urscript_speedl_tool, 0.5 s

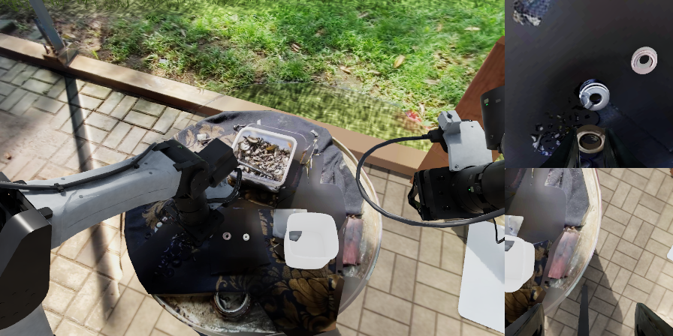R 277 438 241, -2 91 41, 100 -2 9, 59. L -112 653 274, -1 100 -2, 76 0 -65, 19. Camera 696, 0 83 56, 100 0 0

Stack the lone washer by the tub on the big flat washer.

speedl(in_tool([0.000, 0.000, 0.000, 0.00, 0.00, 0.00]), a=5) # right
rq_move(99) # right
speedl(in_tool([0.022, 0.005, 0.023, 0.00, 0.00, 0.00]), a=5) # left
rq_move(225) # left
